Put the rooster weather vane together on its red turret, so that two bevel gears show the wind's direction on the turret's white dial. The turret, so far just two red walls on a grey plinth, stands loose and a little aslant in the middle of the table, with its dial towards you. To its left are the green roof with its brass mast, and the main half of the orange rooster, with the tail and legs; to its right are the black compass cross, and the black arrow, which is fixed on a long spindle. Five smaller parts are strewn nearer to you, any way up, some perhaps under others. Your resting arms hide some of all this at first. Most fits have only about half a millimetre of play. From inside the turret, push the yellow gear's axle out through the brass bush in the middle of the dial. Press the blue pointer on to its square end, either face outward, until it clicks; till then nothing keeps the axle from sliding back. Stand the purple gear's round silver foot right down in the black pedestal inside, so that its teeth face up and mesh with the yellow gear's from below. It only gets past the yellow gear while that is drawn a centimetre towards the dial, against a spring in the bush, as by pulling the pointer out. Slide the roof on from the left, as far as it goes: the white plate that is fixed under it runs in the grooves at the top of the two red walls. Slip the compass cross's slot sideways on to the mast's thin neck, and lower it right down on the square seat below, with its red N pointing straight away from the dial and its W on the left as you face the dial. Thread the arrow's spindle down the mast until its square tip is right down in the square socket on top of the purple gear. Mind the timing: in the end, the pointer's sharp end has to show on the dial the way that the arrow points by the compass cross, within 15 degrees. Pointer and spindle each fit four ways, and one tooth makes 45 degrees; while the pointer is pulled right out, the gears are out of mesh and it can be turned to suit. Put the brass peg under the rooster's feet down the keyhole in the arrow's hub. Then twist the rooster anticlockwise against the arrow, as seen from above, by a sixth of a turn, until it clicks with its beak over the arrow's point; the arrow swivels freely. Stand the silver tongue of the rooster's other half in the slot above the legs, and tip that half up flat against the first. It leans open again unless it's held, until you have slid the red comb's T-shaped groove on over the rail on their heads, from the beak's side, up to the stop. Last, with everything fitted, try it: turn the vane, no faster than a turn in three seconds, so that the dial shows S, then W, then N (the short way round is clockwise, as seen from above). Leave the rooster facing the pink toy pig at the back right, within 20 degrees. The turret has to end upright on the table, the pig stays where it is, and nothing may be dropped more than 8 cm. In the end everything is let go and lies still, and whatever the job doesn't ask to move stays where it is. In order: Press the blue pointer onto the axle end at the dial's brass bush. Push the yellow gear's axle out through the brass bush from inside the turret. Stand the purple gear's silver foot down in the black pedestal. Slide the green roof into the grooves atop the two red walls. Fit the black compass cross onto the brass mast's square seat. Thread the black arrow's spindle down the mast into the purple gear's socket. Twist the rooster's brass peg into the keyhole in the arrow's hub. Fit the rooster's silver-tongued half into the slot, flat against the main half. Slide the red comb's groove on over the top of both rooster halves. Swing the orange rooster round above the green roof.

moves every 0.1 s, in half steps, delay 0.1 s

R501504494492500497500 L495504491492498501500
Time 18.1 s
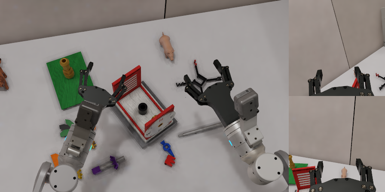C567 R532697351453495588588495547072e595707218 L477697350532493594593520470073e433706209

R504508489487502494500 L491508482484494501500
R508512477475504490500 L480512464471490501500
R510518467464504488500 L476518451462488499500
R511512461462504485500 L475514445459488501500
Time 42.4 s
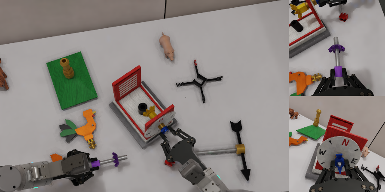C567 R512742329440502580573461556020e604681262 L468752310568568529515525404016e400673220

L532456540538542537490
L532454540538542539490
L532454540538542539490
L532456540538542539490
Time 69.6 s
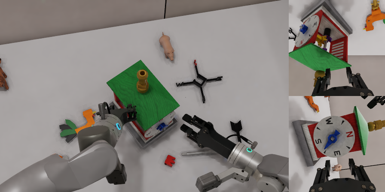C567 R526740335418515555493402517041e613664266 L481722333512585552402519492037e412658248

R530494558539474452500 L416590495438476481500
R528494558539474452500 L419590496438476481500
R525498555541472450500 L422586494442478482500
R523500555541472450500 L428580495446478484500
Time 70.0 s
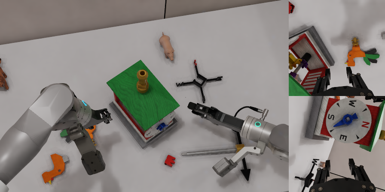C567 R532741347416534543454413480041e611657271 L464742330523597506409523465037e419660253

R525504555539472450500 L446560497461484491500
R525506555539472450500 L463540502478488496500
R525508555539472450500 L484518501490494498500
R523510553539470450500e473494518 L494506501e510486510
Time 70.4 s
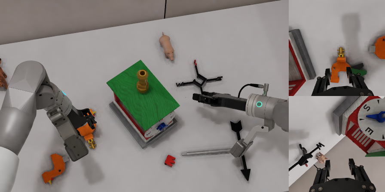C567 R537744356423551538437440451041e605653276 L458749329526596493413520456037e428662258

R523514553539470450500e473500514 Le501482506
R523514555539474454500 L491498503
R518516548536474456500 L497498504
R518514546534474457500
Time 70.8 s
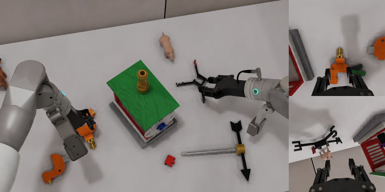C567 R544749367437567540437487424041e599652279 L458749329526596493413520456037e429661259

R513510533524482470500
R506504521513490482500e498512498
R503502509506496491500e507514495
R499496506 Le499488504
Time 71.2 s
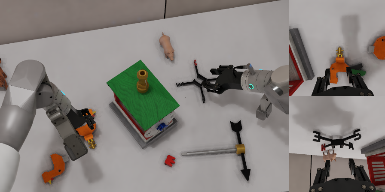C567 R545749371443570542441501419041e596652280 L458749330526596493413521456037e429660259

Le499488504
L494500499
hold
hold
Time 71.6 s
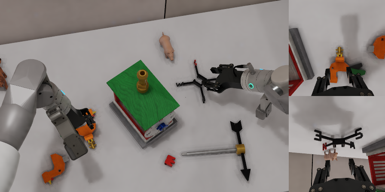C567 R545749371443570542441501419041e596653280 L458749330526596493413520456037e429659259

hold
hold
hold
hold
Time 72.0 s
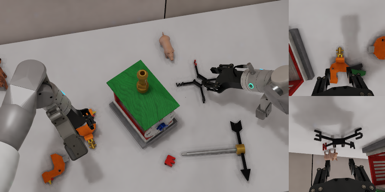C567 R545749371443570542441501419041e596653280 L458749329526596493413520456037e429659259

hold
R498510500498504500500
R496518501496510497500
R491536503493520493500
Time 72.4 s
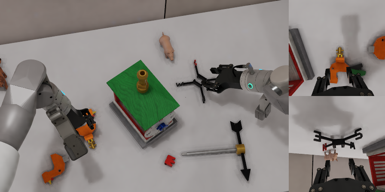C567 R545751371445572544438501421041e595654280 L458749329526596493413520456037e429659259

R486546502490526490500
R480542500491516494500
R483534507496508497500
R492528513
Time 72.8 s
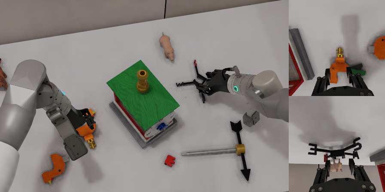C567 R542759372454576546429500430041e590657281 L458749329526596493413520456037e429659259

R490524510
R497514506500500500473
R502506500500500500473
R502502500500500500481
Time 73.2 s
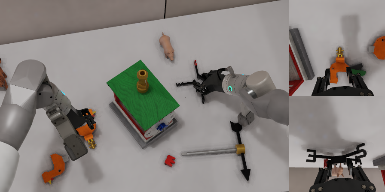C567 R541761373455576546429500430033e586661281 L458749329526596493413520456037e429659259

R502502500500500500482
R502502500500502500482
hold
hold
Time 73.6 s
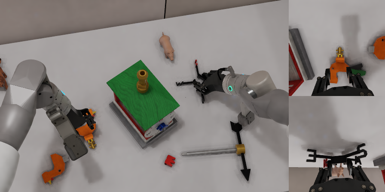C567 R541761374455576547428500430033e586661281 L458749329526596493413520456037e429659259

hold
hold
R500498498500506500490
R500494498500510500490
R498498498500512500490
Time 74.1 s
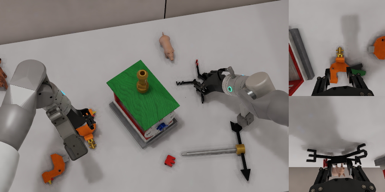C567 R541761373457576548426500433033e587660281 L458749329526596493413520456037e429659259

R498500502502512500490
R498500502500506500490
hold
hold
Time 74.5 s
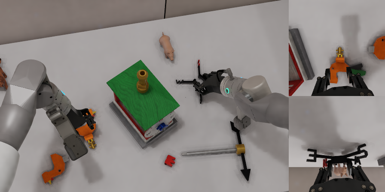C567 R541761374460576551422501437032e588659281 L458749329526596493413520456037e429659259

hold
hold
R500500500500500500514
R500498500500500500510
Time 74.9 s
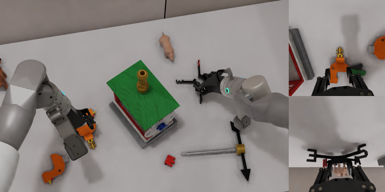C567 R541761374460576551422501437034e588659281 L458749329526596493413520456037e429659259

R500498500500500500507
hold
R502498502
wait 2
R502498500500494500500
R500500500500488500500
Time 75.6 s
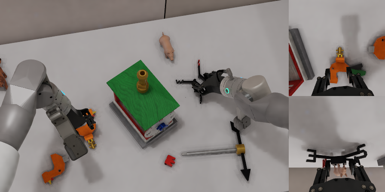C567 R541761373458576549424500435041e587660281 L458749329526596493413520456037e429659259

R502502502500486498500
R500506498498486498500
R502504498498492500473
R502504500500498500473
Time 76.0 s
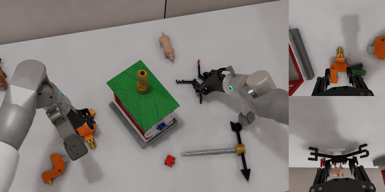C567 R541761374455577546429500429031e586660281 L458749329526596493413520456037e429659259

R498504498500500500483
R499504496500500500484
R499504496500500500484
R499504496498500500484
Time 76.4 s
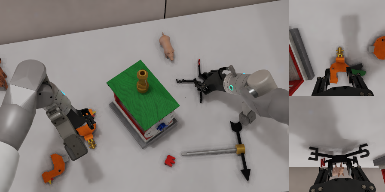C567 R541761374455576546429500430031e586661281 L458749329526596493413520456037e429659259

R499504496
R499504496
R499504496
R499504496
R498504498
R498504498
